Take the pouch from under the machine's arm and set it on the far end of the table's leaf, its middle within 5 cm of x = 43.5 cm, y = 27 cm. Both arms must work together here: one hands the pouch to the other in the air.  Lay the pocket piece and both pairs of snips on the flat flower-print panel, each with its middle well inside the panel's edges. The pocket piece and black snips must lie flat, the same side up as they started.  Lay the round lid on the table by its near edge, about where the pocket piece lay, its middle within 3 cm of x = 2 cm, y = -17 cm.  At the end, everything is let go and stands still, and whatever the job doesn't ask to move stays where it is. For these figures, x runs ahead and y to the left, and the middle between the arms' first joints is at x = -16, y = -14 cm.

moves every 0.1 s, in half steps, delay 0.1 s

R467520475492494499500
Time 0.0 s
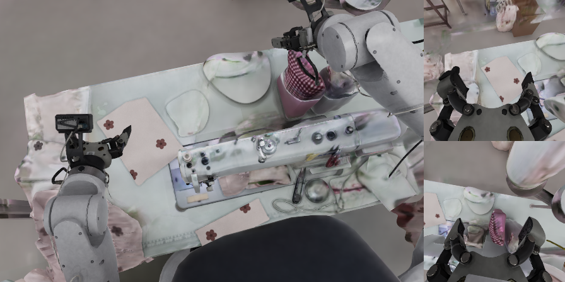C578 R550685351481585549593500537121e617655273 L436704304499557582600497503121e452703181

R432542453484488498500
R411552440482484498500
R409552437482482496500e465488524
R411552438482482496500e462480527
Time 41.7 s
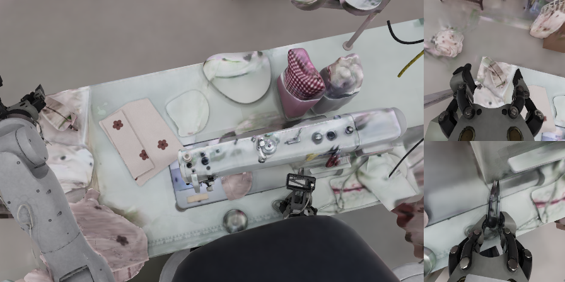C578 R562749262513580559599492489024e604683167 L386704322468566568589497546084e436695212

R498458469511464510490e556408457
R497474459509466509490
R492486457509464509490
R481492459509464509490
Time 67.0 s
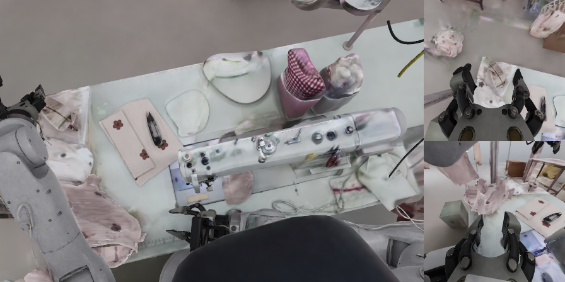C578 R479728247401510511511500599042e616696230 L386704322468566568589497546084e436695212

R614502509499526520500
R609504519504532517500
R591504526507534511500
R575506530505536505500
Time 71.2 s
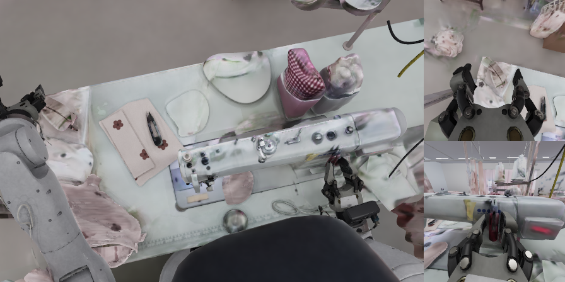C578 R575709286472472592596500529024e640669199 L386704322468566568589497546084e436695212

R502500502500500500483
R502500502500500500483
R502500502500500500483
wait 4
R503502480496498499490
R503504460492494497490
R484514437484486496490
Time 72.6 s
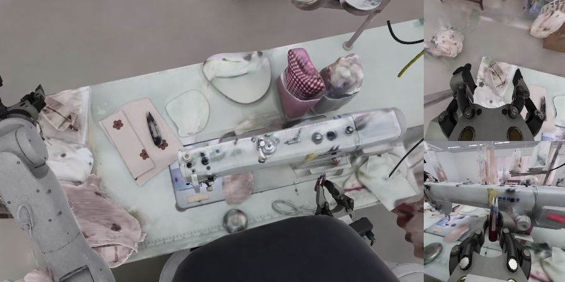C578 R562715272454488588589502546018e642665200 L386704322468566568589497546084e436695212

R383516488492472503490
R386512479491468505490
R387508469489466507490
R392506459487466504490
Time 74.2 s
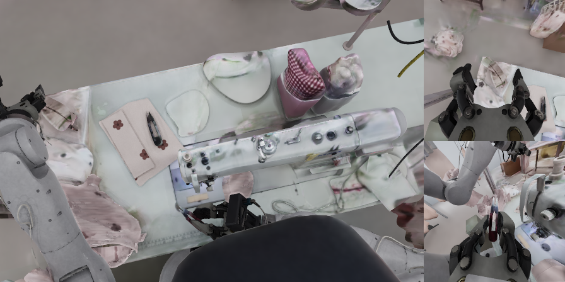C578 R487704248401511513516541590018e625691218 L386704322468566568589497546084e436695212

R381468484479488491490
R379490502485496490490
R379502518491504489490e366544539
R387522533498512486490e376528536
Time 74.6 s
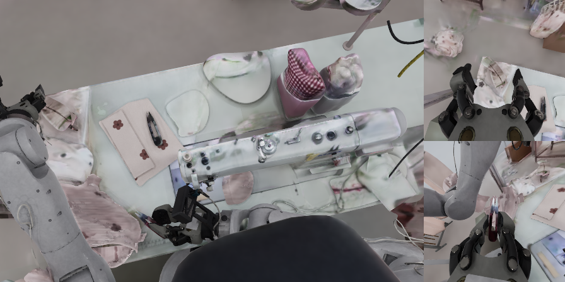C578 R461703248403523506518553583018e598704224 L386704322468566568589497546084e436695212

R395530543506516487490
R404544552508520485490
R410550557510522483490
R417552562512524483490
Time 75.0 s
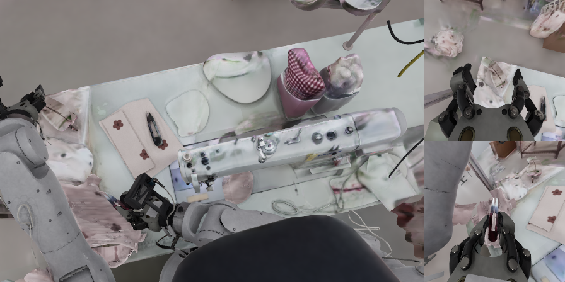C578 R443713259409534522536545582018e576706229 L386704322468566568589497546084e436695212

R423554566514524484490
R436554570515528482490
R448552574513530481490
R468544572512530483490
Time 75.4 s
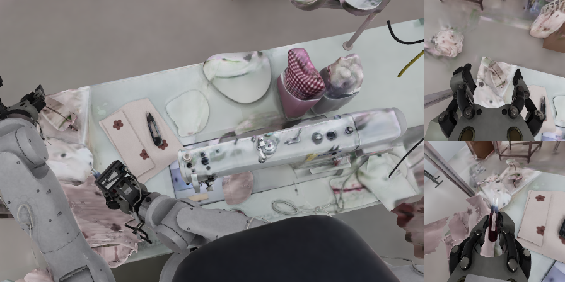C578 R430725274421543543558531575018e559704231 L386704322468566568589497546084e436695212

R488542575514532484490
R518532575516532486490e464482513
R539524572514532486490e480488511
R561518573516532486490
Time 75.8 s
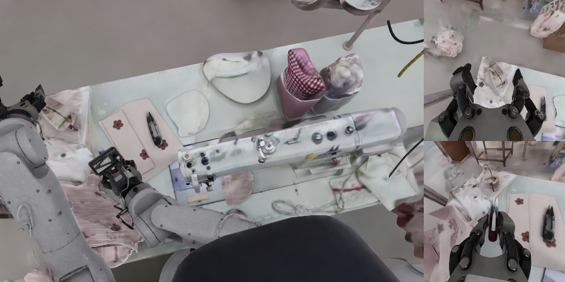C578 R433732288436545563575519563018e550700232 L386704322468566568589497546084e436695212

R576514569518532488490
R578520567516530488490
R576530563512530487490
R548536547507520491490
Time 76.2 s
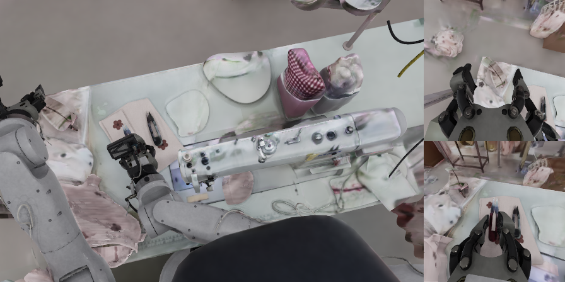C578 R449736305459541582590504543018e549700232 L386704322468566568589497546084e436695212

R520540529503510494490
R504534515500506498525e473492476
R497528508500504498525e475492478
R498520498498502500520
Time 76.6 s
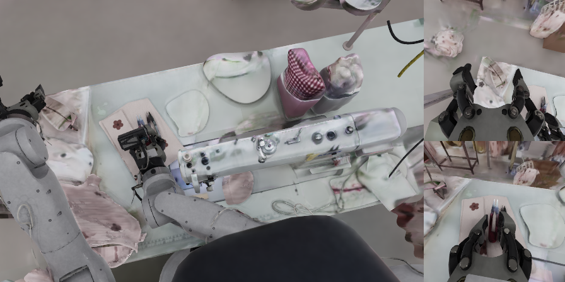C578 R452742310465540584592501538030e547699231 L386704322468566568589497546084e436695212

R498506498
hold
hold
hold
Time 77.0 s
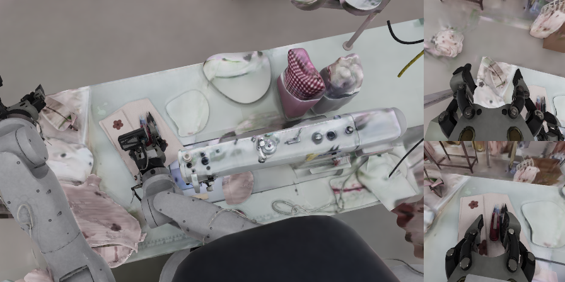C578 R452744309465541584592501538042e546699230 L386704322468566568589497546084e436695212

hold
R501474492
R502450486
R481446461498484498460
R462456440495470493460
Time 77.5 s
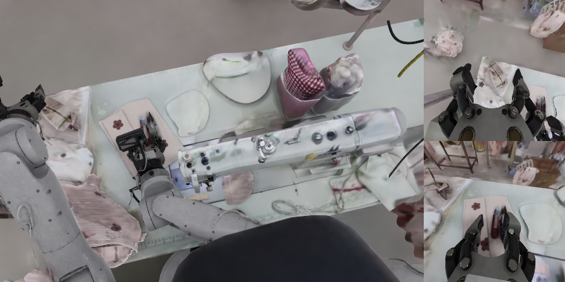C578 R451738305462543582591501542028e548700230 L386704322468566568589497546084e436695212

R452468435497464492472e522508505
R450476437497464492493e510504499
R459492432493466491500
R463492432495464491500
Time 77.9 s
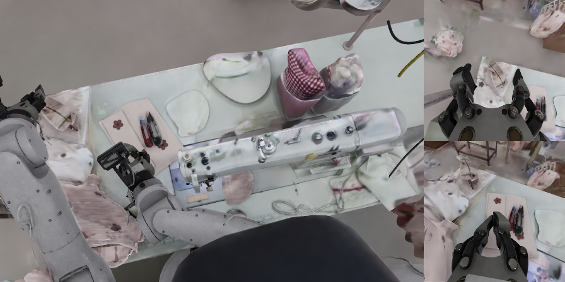C578 R442733293447548570579498562000e552701232 L386704322468566568589497546084e436695212

R477490432497464494500
R491490432499464496500
R510494429498464498500
R524496427498464500500
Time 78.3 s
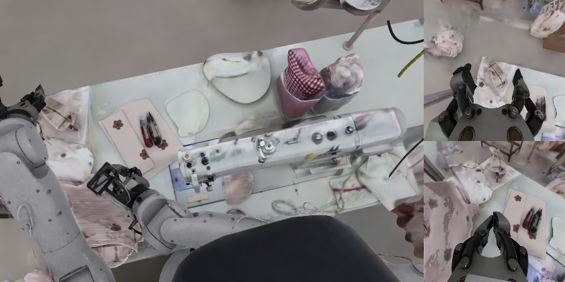C578 R437731278432552552559497581000e558702235 L386704322468566568589497546084e436695212

R543498423496464501500
R557502421496464501500
R571502423496464503500e603502518
R581502422495464505500e611494517
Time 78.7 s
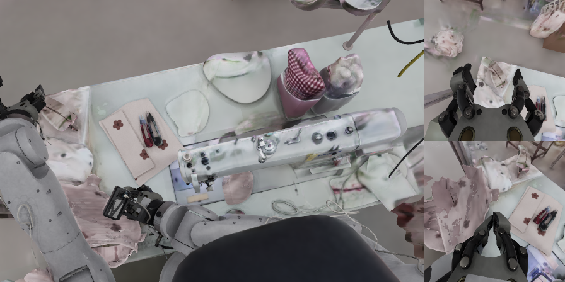C578 R447729259418551526532502595000e577704237 L386704322468566568589497546084e436695212

R592504432496468503500
R597508436496470501500
R604512447496476501500
R610516458498480500500
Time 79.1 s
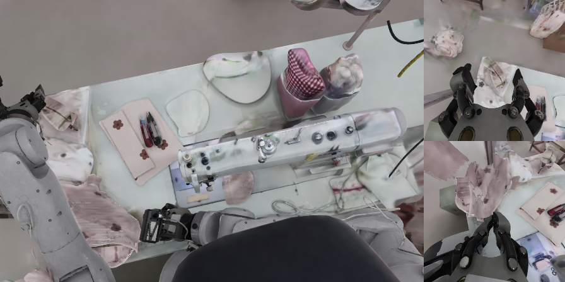C578 R462729247413549508512506599000e596702239 L386704322468566568589497546084e436695212

R618522479500488498500
R619526500503496496500
R618532520505504495500
R615534531507508493500
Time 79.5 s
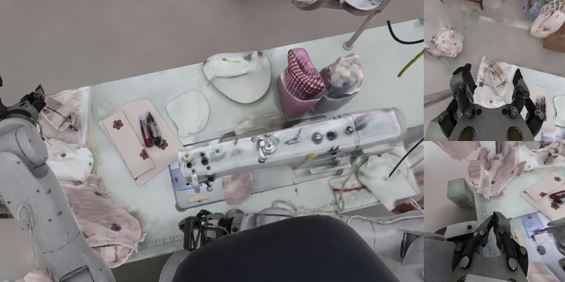C578 R487732244412548502505505600000e620690237 L386704322468566568589497546084e436695212

R615532533507510491500
R615528533505512491500
R617524532505512491500
R619522528505512491500
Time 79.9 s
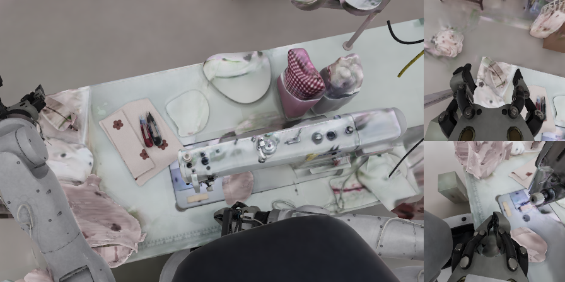C578 R509737251415551511513500599000e636675234 L386704322468566568589497546084e436695212

R618522524503512490500
R618522520503512490500
R585538515503510492500
R551558511501506492500
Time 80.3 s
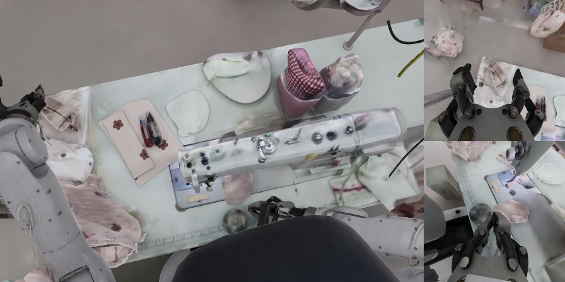C578 R530741256418554520521496598000e644661233 L386704322468566568589497546084e436695212

R517554506
R498542502
R484520502
R479508503
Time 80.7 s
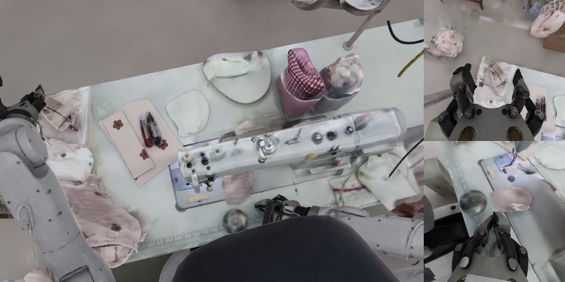C578 R531749257420556520522496597000e643663232 L386704322468566568589497546084e436695212

R475500507
R477500509
R476500513
R478502513
